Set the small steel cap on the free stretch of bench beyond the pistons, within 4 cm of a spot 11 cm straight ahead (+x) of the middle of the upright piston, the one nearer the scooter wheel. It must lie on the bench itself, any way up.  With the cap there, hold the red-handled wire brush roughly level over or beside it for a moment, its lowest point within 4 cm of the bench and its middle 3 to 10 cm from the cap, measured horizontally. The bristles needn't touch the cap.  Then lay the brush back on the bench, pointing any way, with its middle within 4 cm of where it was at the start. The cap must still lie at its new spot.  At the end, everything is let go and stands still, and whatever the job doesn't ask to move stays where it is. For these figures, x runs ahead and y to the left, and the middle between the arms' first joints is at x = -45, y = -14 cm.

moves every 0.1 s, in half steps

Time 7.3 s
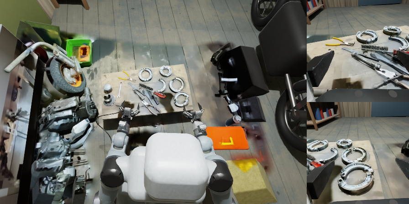C570 R569762346487523597599500513102e594741183 L463763350516525595599502483102e435743190

L501504507495506504495
L504508515488510507495
L503506529483516511488
L508506535480522514490e424514578
L503506539480522516484e412508595
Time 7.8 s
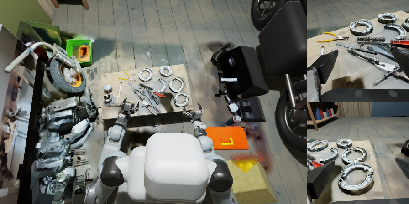C570 R569762346487523597599500513102e594741183 L465766356525541587595506469088e423744203

L505510537477524516489
L508512538477524516484
L503510542478524518489
L506512539477524516484e322366664
L496518537475524520489e348338671
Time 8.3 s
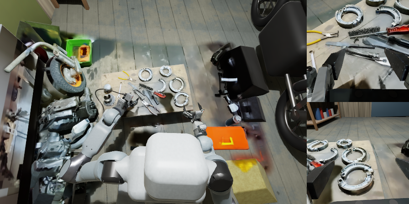C570 R569762346487523597599500513102e594741183 L468770365536563569585508447065e394730235

L498522533475524520485
L495518535477524522489
L497516534477524519484e474372638
L492516535475524520489e492368636
L490520542474524522485e515368641
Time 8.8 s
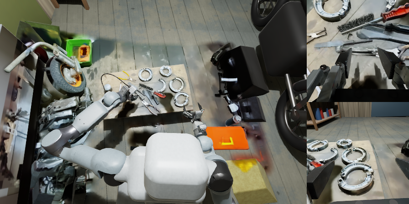C570 R569762346487523597599500513102e594741183 L471775371539580545570506429043e383701269

L488522549472524523490e536372644
L485530561478520521484e548408628
L478530567486514517489e550442602
L482528556492506512493
L492526538494504508500
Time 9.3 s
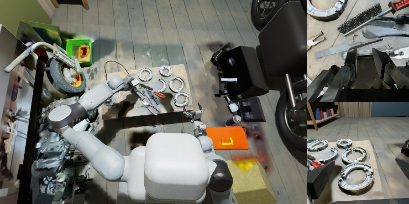C570 R569762346487523597599500513102e594741183 L472782381534590528559502420026e392686292

L499520527494504505500
L497510518e520472528
L497510515498502501500e519466526
L494510515498504504500
L497512513
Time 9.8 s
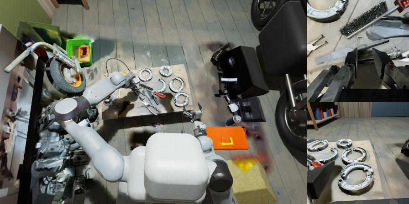C570 R569762346487523597599500513102e594741183 L472786386533592523557501418026e398681300

L499510514497502503500
L499512511e524474527
L500510513497502503500e528470528
L492508512
L496502508
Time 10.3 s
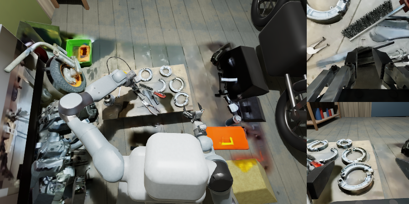C570 R569762346487523597599500513102e594741183 L472788388532593521555500417026e402678305

hold
hold
hold
L507518505498504501500
L512536508498506501500
L511546507
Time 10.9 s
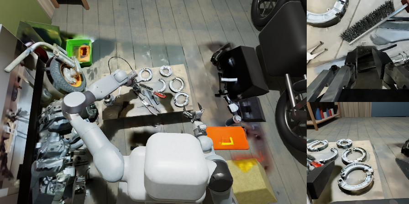C570 R569762346487523597599500513102e594741183 L474793390532593520553500415026e406679308

L505544506
L505532506e522500518
L505522506e521490516
L497508505501500502474
L495502504500500500474
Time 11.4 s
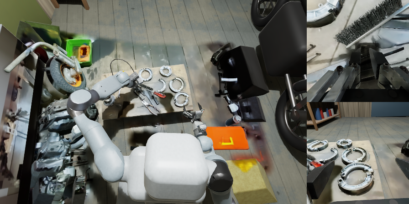C570 R569762346487523597599500513102e594741183 L476799390532593519553499415012e410681311

L497498503500500500484
L497500503500500500493
L500500503500500500493
L500500500500500500493
L500474500
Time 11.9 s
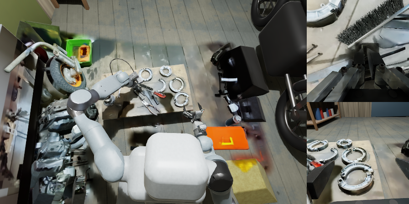C570 R569762346487523597599500513102e594741183 L476798391532593519553499415008e409680311

L497450500
L491440508
L486446509
L489470506e497470497
L494490502e503482500
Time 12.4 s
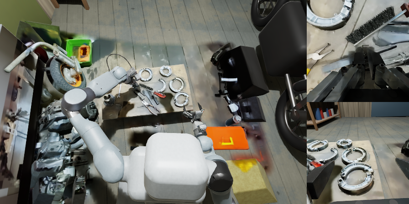C570 R569762346487523597599500513102e594741183 L473787392532593519553499415008e407673309

L496502498
hold
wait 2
L487498506501492502493
L473498512501484502493
L457498517500472500493
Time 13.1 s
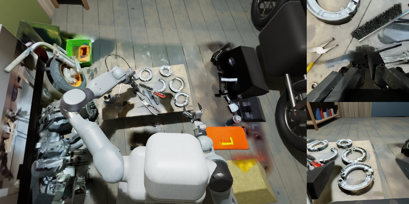C570 R569762346487523597599500513102e594741183 L469787394529593522560500420008e406673308

L445498522499466498493
L440500521499464498493e487488487
L438498525502462499493e492484491
L432498527503464503493
L432500525500464503493
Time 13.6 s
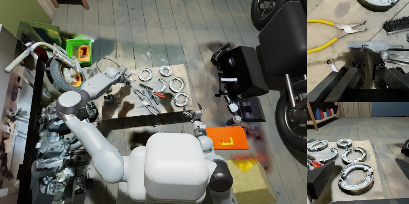C570 R569762346487523597599500513102e594741183 L453787400521593531583500444008e403672305

L437500524500464500493
L435500525500462500493e497492497
L434504523500462500493e505488503
L432502527501464502493
L432504527501464502493
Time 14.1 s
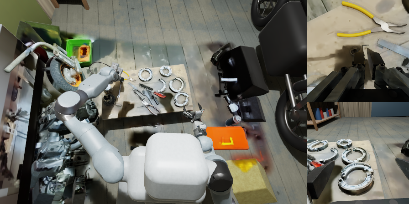C570 R569762346487523597599500513102e594741183 L436787406509593536597500475008e402672304

L433506526500462500493
L435506525500462500493e512502511
L435506528500462500493e516500516
L432506527500464503493
L432508527501464502493
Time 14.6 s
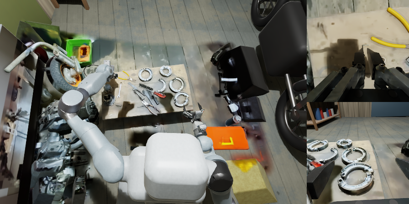C570 R569762346487523597599500513102e594741183 L419789412497593537600500509008e404674307

L459506516501478502493
L473506512501480502493
L476508512500472500493
L475518513500480500493e521508516
L476522512502492499493e518506516
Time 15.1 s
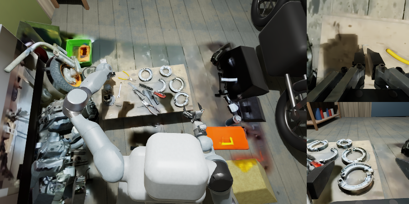C570 R569762346487523597599500513102e594741183 L412792415490593536596500527008e407677309

L477522506500496500493
L484512503
L496512501
L498514501
L497518500
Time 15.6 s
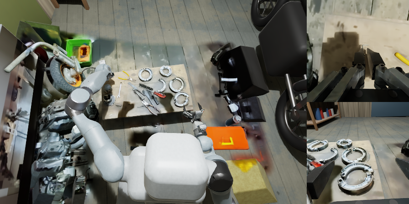C570 R569762346487523597599500513102e594741183 L409795415489593536596500529008e409679311

L498516501
L496516501
L498516501e513500510
L498510501e512498508
hold
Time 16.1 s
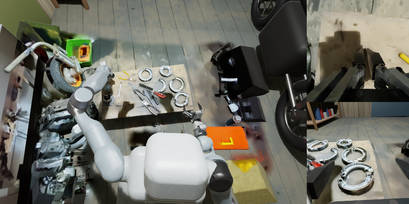C570 R569762346487523597599500513102e594741183 L409799416489593536596500529008e411680312

hold
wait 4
L500500500500500500523
L499500498500500500523
L499476498500500500518
L500452500500500500505
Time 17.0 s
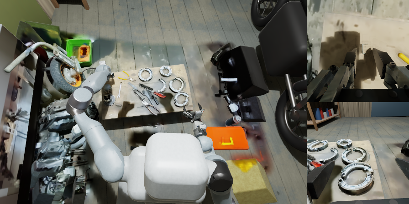C570 R569762346487523597599500513102e594741183 L409795416489593536596500529029e410678312

L523432494500494497500
L549430481500490497500
L573458476499490496500
L581488472498490494500
L576504469497490497500e495518497
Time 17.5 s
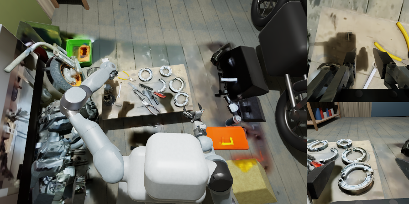C570 R569762346487523597599500513102e594741183 L421785411487593534592499539029e408671309

L550500479e489524493
L555502478498494494500
L557502474497488497500
L574502473497488497500
L554504481497494497500e495538497
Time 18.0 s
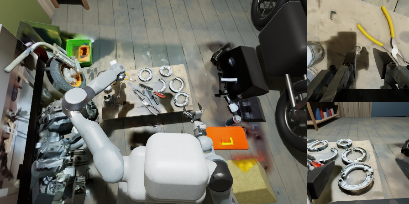C570 R569762346487523597599500513102e594741183 L435785406486594532589497546029e408674310

L548504479497494497500e489550493
L560506472498488494500
L578504469498488494500
L553500480499494498500e504536502
L548502479499494498500e504548499
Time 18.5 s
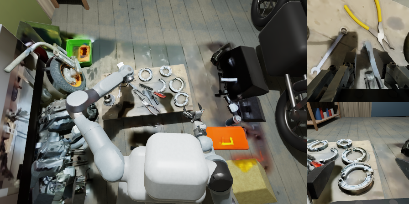C570 R569762346487523597599500513102e594741183 L447785400485594530584496554029e409683310

L562506472496488495500
L577504471496488495500
L552500481499494498500e513536503
L545502479499494498500e510544500
L560506472498488494500
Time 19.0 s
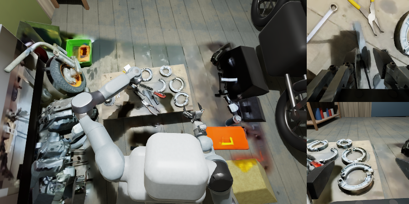C570 R569762346487523597599500513102e594741183 L459785395484595527579496561029e412691311

L577504471498488494500
L549502481497494497500
L546502480499494498505e521532506
L555502476499488498505e528540508
L580506465496488495500
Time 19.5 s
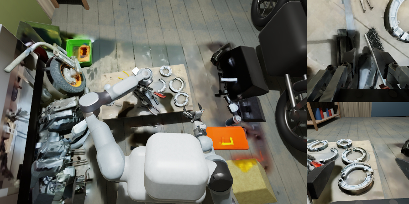C570 R569762346487523597599500513102e594741183 L475786389484596524572494569033e419697315

L548504479497492497500
L544502482497492497500
L555504476497488497500
L574504470497490497500
L543504480499494498500
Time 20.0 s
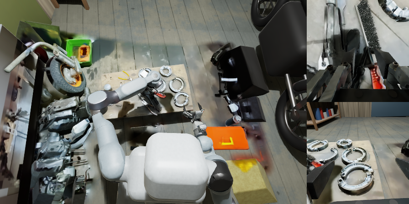C570 R569762346487523597599500513102e594741183 L490787383485596522566493575033e428700318

L542504481497492497509e528520506
L554504474497488497509e538522508
L574504468497488497507
L544502482499492498500
L537502485499492498500
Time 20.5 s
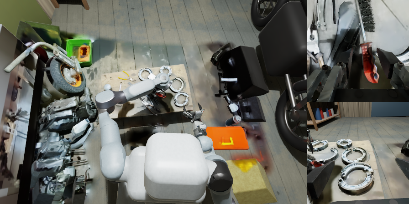C570 R569762346487523597599500513102e594741183 L502787378485597520559493581042e437703321

L537504482499490498500
L548504479497492497500
L534502485496492498500
L527502488497494500500
L515502493
